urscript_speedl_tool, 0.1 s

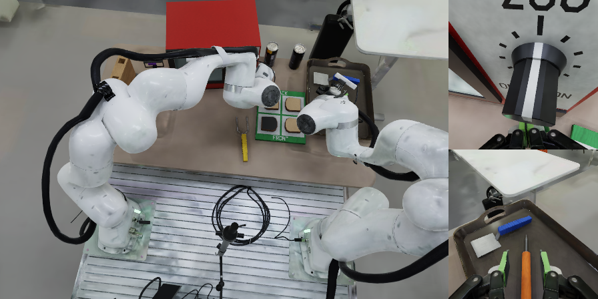R 472 1020 677, 59 47 65, 74 0 -67, 44. L 90 1076 761, -22 72 66, 95 -1 32, 0. Camera 1170, 2 92 39, 100 -2 0

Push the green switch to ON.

speedl(in_tool([0.000, 0.000, 0.000, 0.00, 0.00, 0.00]), a=5) # right
rq_move(125) # right
speedl(in_tool([-0.024, -0.024, -0.067, 0.06, 0.00, 0.00]), a=5) # left
rq_move(255) # left
